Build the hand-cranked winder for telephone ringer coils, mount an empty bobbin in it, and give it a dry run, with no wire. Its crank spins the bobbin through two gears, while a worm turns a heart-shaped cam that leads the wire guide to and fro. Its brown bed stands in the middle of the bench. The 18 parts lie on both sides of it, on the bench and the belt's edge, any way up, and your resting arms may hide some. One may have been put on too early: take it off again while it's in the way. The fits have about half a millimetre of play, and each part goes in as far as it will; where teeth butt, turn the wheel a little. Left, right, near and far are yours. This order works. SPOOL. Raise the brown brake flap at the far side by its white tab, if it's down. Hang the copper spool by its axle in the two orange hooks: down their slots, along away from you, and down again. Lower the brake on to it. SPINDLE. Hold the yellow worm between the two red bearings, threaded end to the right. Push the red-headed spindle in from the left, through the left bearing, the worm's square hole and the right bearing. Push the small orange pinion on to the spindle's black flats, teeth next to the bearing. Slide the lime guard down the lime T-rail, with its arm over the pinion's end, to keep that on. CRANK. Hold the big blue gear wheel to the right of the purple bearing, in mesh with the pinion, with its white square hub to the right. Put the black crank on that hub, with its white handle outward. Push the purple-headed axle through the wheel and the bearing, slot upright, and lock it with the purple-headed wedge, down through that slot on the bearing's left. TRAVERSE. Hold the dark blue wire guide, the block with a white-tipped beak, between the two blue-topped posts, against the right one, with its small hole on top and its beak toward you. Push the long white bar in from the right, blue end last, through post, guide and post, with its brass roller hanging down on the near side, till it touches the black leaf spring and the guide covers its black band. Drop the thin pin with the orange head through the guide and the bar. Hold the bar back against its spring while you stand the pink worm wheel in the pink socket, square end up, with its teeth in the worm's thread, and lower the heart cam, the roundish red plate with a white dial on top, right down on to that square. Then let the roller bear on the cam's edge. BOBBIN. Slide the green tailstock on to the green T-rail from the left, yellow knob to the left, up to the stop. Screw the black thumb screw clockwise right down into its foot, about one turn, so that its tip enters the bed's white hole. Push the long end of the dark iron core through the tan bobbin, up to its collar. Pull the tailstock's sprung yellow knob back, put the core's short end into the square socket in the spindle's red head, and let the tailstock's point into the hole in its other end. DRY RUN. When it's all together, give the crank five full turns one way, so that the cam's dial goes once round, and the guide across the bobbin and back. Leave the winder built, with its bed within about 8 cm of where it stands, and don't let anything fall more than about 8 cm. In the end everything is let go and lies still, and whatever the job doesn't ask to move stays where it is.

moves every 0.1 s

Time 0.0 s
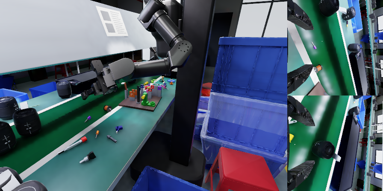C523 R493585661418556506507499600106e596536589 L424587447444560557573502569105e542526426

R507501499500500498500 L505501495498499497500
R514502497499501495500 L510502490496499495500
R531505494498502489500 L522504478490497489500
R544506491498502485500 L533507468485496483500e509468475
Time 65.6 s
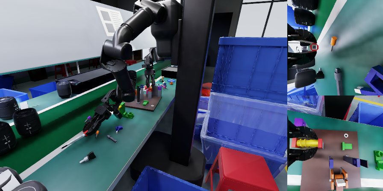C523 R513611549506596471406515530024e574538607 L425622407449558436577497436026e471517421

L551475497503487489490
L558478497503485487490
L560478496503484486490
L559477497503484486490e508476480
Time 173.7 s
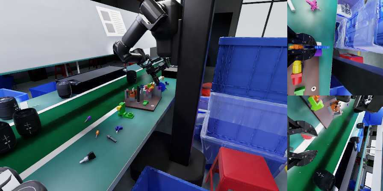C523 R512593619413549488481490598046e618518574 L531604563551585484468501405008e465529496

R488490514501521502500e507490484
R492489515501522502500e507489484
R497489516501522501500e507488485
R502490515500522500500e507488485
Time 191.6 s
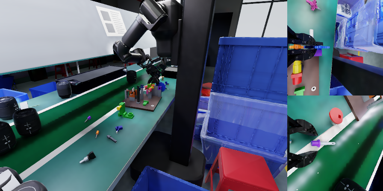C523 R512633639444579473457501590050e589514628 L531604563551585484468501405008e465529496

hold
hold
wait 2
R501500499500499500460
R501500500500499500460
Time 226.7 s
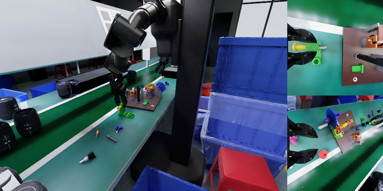C523 R531590605456582462435500576036e565456646 L461617476508597524595499469026e486501403

hold
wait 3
L500493499
L499487499
L501478499
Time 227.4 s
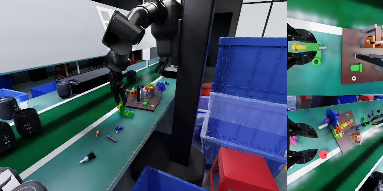C523 R531590605456582462435500576036e565456646 L461613476508597524595499470026e485498402

L504472501
L518481511
L530493519e508514501
L547502531e520536505
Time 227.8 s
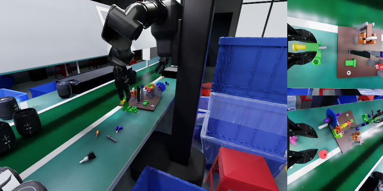C523 R531590605456582462435500576036e565456646 L469608480507597523595500469026e485497403

L551506537
L555507540
L553506537
L543505530
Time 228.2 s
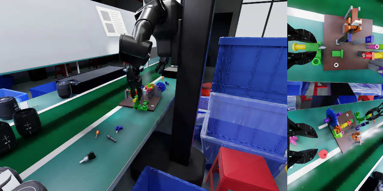C523 R531590605456582462435500576036e565456646 L488610494507597523595500470026e494515408

L535504524
L522503515
L516502509
L506501503
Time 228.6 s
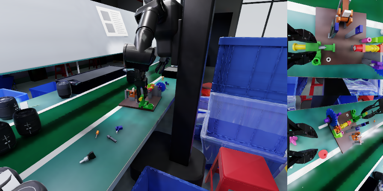C523 R531590605456582462435500576036e565456646 L497611500508597524595499469026e497522413

L502501501
hold
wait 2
L500502501
L500504503500501500490
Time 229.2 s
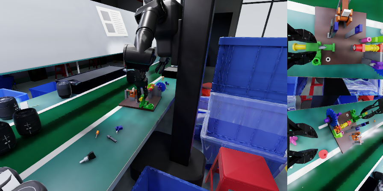C523 R531590605456582462435500576036e565456646 L497612501508597524595499469026e497523414

L501504505
L501502505
L501501503
hold
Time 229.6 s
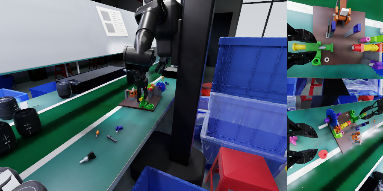C523 R531590605456582462435500576036e565456646 L497612503509597524595499468026e496524415

hold
hold
L502500502
L502500504
L503500506
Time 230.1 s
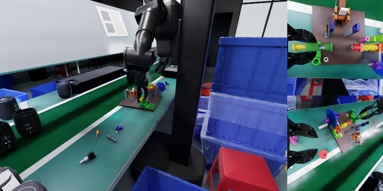C523 R531590605456582462435500576036e565456646 L498613504509597524595499468026e496525416

L502500506
L502500504
L501500502
hold
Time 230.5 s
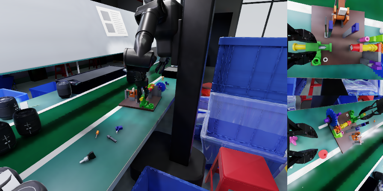C523 R531590605456582462435500576036e565456646 L498613504508597524595499468026e496527418

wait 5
L501499503
L502499506
L503499508
L503499509
L503499508
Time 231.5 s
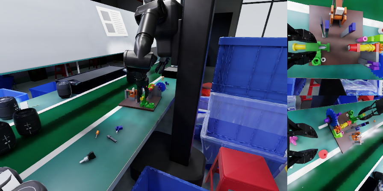C523 R531590605456582462435500576036e565456646 L499613507508597524595499469026e496529420

L502499506
L501499504
L501499502e505501500
Le506501499
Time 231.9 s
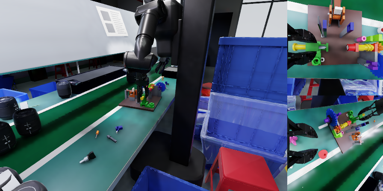C523 R531590605456582462435500576036e565456646 L499613508509597523595499468026e497530421

hold
L502499505
L503499509
L504499513
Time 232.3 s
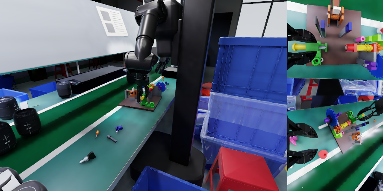C523 R531590605456582462435500576036e565456646 L500613510508597523595499469026e497531423

L505499514
L504499512
L504499512e509507507
L504499512e510505504
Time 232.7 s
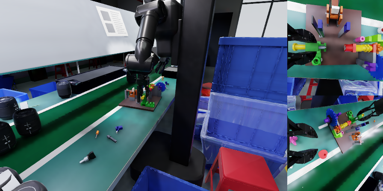C523 R531590605456582462435500576036e565456646 L500613511508597521595499469026e498534425

L504499511
L500500500500500500490
L500500500500500500490
L499500498
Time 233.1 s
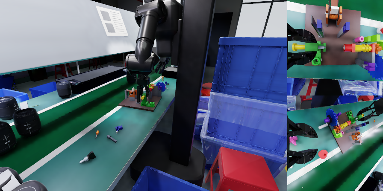C523 R531590605456582462435500576036e565456646 L500613511508597522595499469026e498534425

L499500497
L499500498e501499498
L500500501e500501501
L501500501e500501502
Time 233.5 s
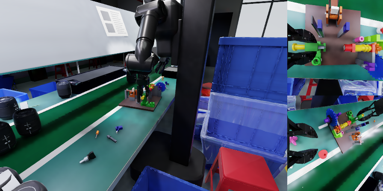C523 R531590605456582462435500576036e565456646 L500613511508597522595499469026e498533425

Le500500500
hold
hold
hold
hold
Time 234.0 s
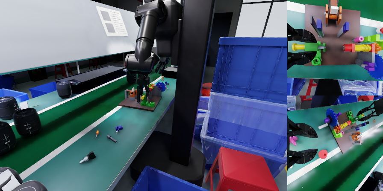C523 R531590605456582462435500576036e565456646 L500613511508597522595499469026e497534426

L501499503499501500490
L502498506
L501499505499502499490
L500499505499503498490
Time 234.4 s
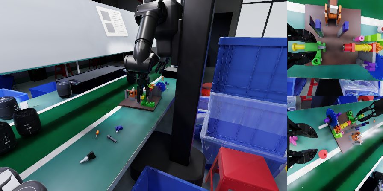C523 R531590605456582462435500576036e565456646 L500613512509598520595498468026e496535428

L499499504501502497490e504500499
L498499504502502498490e511498494
L499499502503501499490
L499499502503500500490
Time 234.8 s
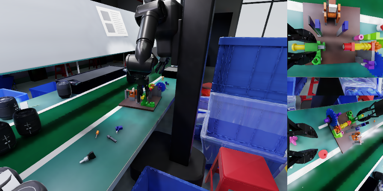C523 R531590605456582462435500576036e565456646 L500613512512597521594495466027e498534426

L500499502503498502490
L501499501503498503490
L502499500502498503490
L503499500501498504490e518500497
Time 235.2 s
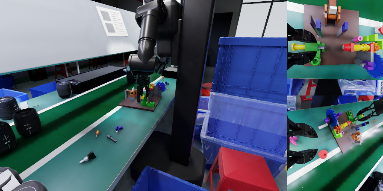C523 R531590605456582462435500576036e565456646 L501613512507597524595501469026e502533424

L503499501500498503490e518502501
L504499501
L503499502499500500490
L503499502498501500490
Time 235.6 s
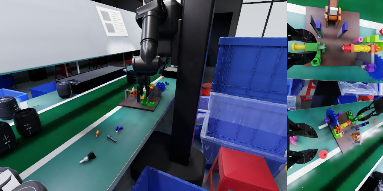C523 R531590605456582462435500576036e565456646 L500613512504597523595503470027e505534425

L502499503498502498490
L501499503499502496490e505503504
L501500504501502497490e513500499
L502500504
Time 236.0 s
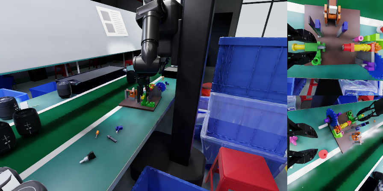C523 R531590605456582462435500576036e565456646 L501613512508597521595499468026e506535426

L503500506
L503500509
L503500509e509503504
L503500508e509502502
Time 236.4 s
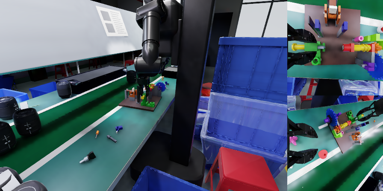C523 R531590605456582462435500576036e565456646 L501613512508598520595499469026e508536427

L503500508
L503499508
L503499508
L503499507
L503499507
L503499507
L503499507
L503499507
L503499507
L503499507
L503499507
L502499507
L502499506501501500490
L501499506500502498490
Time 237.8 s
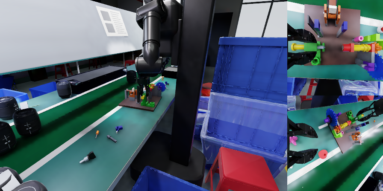C523 R531590605456582462435500576036e565456646 L501613512509598520595498468026e508536427

L500499507500502497490
L499498507502502497490e506501501
L498498506503502498490e510499498
L498498504503501500490
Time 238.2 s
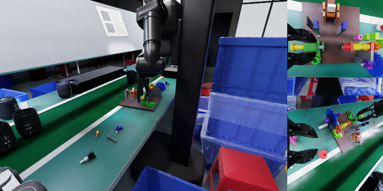C523 R531590605456582462435500576036e565456646 L501613513513597520594494467027e509536427

L499498504503500501490
L500498503504499502490
L501498502504498503490
L503498501502498503490
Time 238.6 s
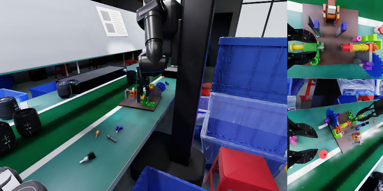C523 R531590605456582462435500576036e565456646 L501613513509597524595499468026e512534425

L504498501501498503490
L504498502500499503490
L505499502
L505500503499500500490e508503506
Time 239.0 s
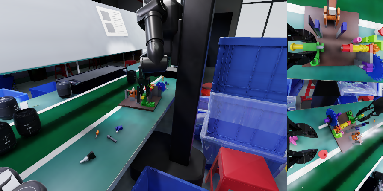C523 R531590605456582462435500576036e565456646 L501613513505597523595502470027e514535426

L504500503498501499490e507505508
L503500503499502497490
L502500504499502496490
L501499504500502497490
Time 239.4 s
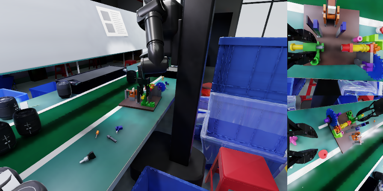C523 R531590605456582462435500576036e565456646 L501613513508597521595499469026e515536427

L502499504502501499490
L503499506
L503499508
L503499508
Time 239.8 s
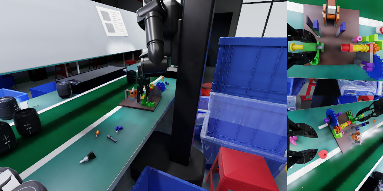C523 R531590605456582462435500576036e565456646 L501613513508597521595499469026e515536427

L503499507
L503499507
L503499507
L503499507
L503499507
L503499507
L503499507
L503499507
L503499507
L503499507
L503499507
L503499507
L502499504
L501499501503502499490
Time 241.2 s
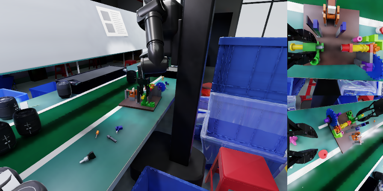C523 R531590605456582462435500576036e565456646 L501613514509597522595498469026e515536427

L500499499503502499490
L499499496
L499499496
L499499497
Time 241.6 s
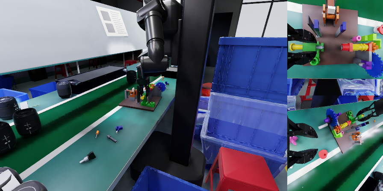C523 R531590605456582462435500576036e565456646 L501613513510597524595499467026e514534425

L501499500
L502499503
L502499504
L502499505
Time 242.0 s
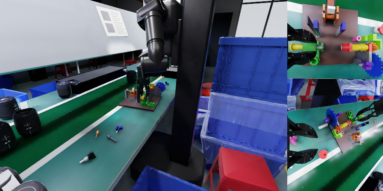C523 R531590605456582462435500576036e565456646 L501613514509597523595499468026e515535426

L502499504
L502499502
L501499501
L501499502
L501499501
L501499501
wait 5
L501499503
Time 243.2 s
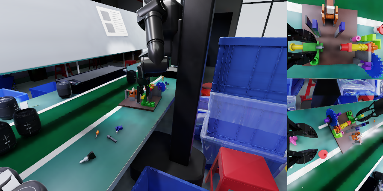C523 R531590605456582462435500576036e565456646 L501613514509597523595499468026e515535426

L502499505
L502500506
L503500507
L502499506
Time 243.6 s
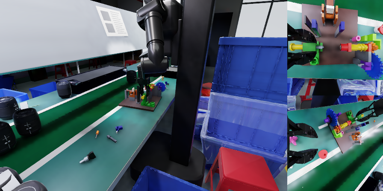C523 R531590605456582462435500576036e565456646 L501613514509597522595498468026e515536427

L502499506
L502500506
L502500506
L502499506
L502499506
L502500506
L502500506
L502499506
L502499506
L502500506
L502500506
L502499506
L501499504
L500499501502500499490
L499499499
L498499497502500498490
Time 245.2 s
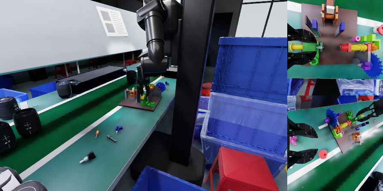C523 R531590605456582462435500576036e565456646 L501613514511596524595498468026e515535426

L499499498
L499498498
L500499502
L501499505
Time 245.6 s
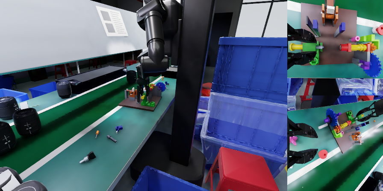C523 R531590605456582462435500576036e565456646 L501612514511596525595497468026e515535425

L502499506
L503499507
L502499507
L502499506
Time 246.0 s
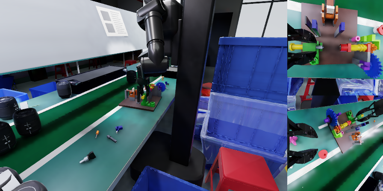C523 R531590605456582462435500576036e565456646 L502613515511597524595497469026e515535427

L502499506
L501499506
L501499506
L501499506
L501499506
L501499506
L501499506
L501499506
L501499506
L501499506
L501499506
L501499504501501500514
L500500501500500500508
L500500501500500500506
